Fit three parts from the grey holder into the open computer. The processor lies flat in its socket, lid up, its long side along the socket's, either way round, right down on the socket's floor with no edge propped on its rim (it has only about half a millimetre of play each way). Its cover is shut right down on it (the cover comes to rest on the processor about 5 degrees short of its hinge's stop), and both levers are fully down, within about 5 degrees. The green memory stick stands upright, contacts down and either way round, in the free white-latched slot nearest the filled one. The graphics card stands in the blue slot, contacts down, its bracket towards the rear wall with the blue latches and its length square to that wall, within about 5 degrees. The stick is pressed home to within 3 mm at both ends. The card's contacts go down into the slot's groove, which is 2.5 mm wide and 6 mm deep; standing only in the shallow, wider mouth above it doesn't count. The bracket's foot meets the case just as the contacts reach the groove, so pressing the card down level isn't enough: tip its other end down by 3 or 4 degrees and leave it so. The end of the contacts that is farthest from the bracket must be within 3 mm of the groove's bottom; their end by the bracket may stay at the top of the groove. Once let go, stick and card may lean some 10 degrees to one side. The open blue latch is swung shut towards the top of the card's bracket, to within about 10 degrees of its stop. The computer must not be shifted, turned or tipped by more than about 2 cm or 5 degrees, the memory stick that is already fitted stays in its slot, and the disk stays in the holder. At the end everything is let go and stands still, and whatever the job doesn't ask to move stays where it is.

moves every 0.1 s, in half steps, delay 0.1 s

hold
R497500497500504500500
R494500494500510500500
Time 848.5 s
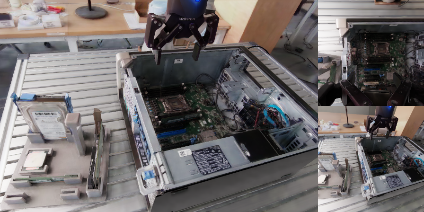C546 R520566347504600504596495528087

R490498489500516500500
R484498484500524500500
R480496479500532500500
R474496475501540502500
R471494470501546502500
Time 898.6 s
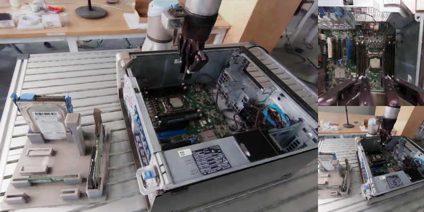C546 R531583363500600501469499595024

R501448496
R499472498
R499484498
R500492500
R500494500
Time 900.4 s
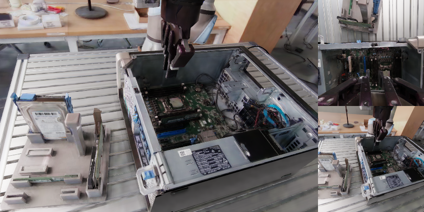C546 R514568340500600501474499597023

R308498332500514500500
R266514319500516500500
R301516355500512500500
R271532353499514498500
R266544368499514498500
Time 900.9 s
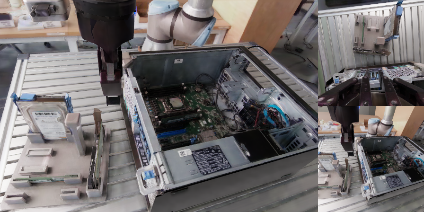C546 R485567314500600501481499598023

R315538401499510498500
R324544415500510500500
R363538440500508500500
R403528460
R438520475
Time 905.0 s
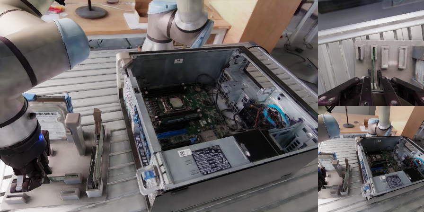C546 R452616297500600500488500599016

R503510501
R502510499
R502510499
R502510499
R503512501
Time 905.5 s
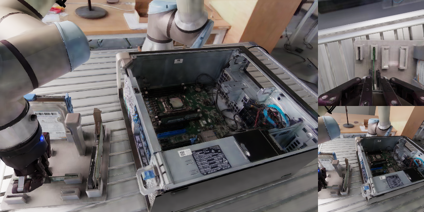C546 R452617297500600500488500599011

R503512501
R503510501
R503508501
R502506499
R502504499
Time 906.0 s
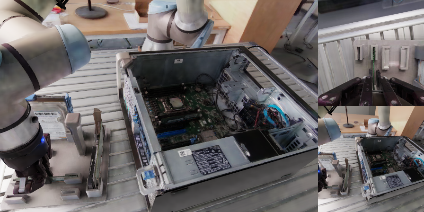C546 R452619297500600500488500599011

hold
hold
hold
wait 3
R500500500500500500489
R500500500500500500489
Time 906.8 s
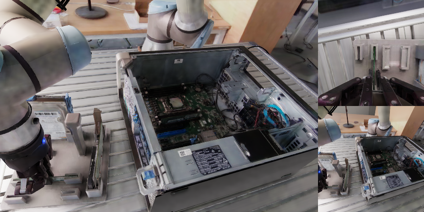C546 R452619297500600500488500599011

R500500500500500500489
hold
hold
hold
hold
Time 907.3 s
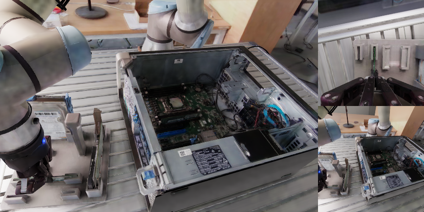C546 R452619297500600500488500599001

R500476500
R500454500
R500418500
R497384499
R497354499
R497334499
R498320501
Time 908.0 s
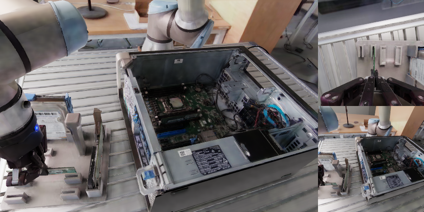C546 R452607297500600501488499599002

R500358500
R500354500
R500350500
R500334500
R500366500
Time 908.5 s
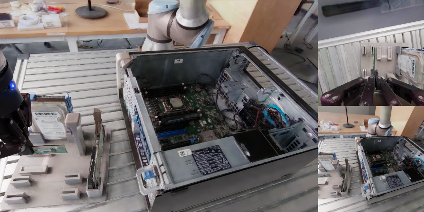C546 R452585297500600501488499599002

R500404500
R501442502
R500468500
R500484500
R500496500
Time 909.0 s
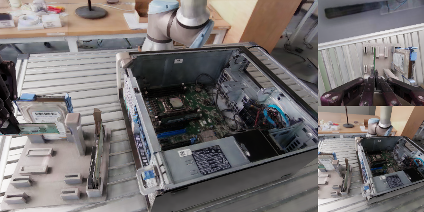C546 R452570297500600501488499599002

R500504500
R500510500
R500510500
R500510500
R500508500
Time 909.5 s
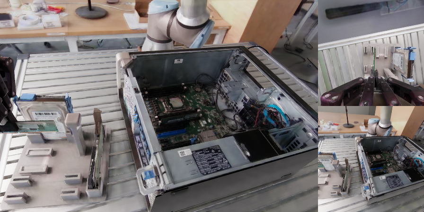C546 R452569297500600500488500599002

R500506500
R500504500
hold
hold
hold
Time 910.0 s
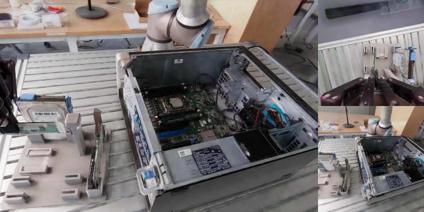C546 R452570297500600500488500599002

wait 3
R519492506
R571484526500494500499
R646472561500490500499
R726462608500484500499
R699468596500486500499
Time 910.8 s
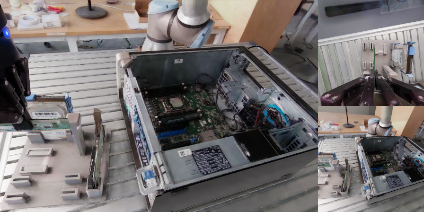C546 R459569300500600501486499599002

R738474637500484500499
R677484608500488500499
R711494649501484502499
R729510683499482503499
R685512656499486503499
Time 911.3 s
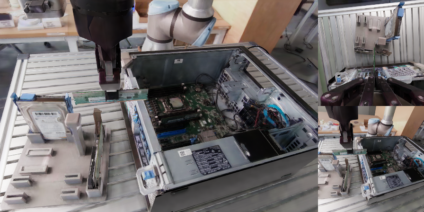C546 R492565317500600501479499598002

R686524675499484503499
R660532669500486500499
R631532645500488500499
R590526606500490500499
R555518568
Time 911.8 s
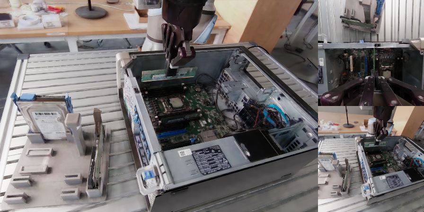C546 R518569342499600501471499596002

R528510537
R513506519
R505502509
R503502503
hold
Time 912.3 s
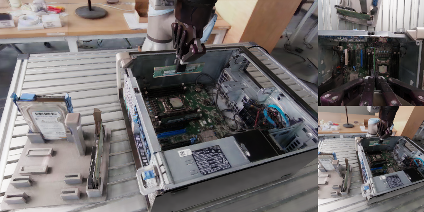C546 R523570348499600501469499595002

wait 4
R501516497
R508562493
R521622493
R534678501500502500499
R543712515
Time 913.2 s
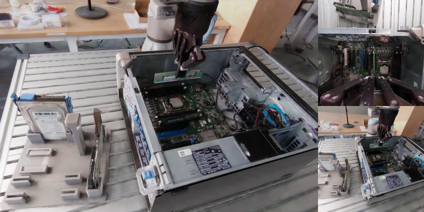C546 R525577348499600501469499595002

R548712528
R542676534
R529622530
R518572521
R508538512
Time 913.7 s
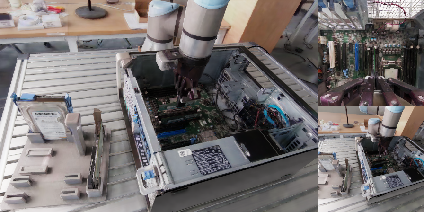C546 R531604351499600500470499595002

R505518507
R503510503
R501506502
hold
hold
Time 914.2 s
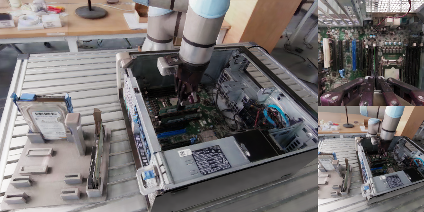C546 R532607352499600500470499595002

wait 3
R500500500
R500502500
R500504500
R500506500
R500508500
R500510500
R500510500
R500510500
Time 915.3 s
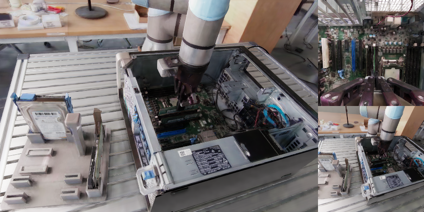C546 R532609352499600501470499595002

R502510499
R502508499
R502508499
R502508499
R502508499
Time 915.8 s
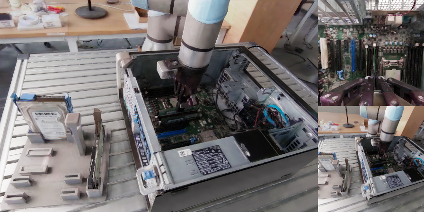C546 R532610352499600501470499595002

R500506500
R501504502
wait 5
R500502500
R499504498
hold
R499506498
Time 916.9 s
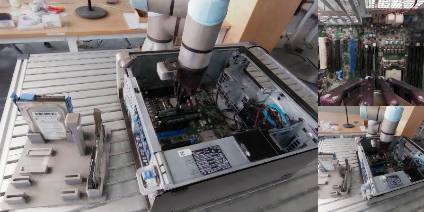C546 R532611352499600501470499595002

R500506500
R500506500
R500504500
hold
hold
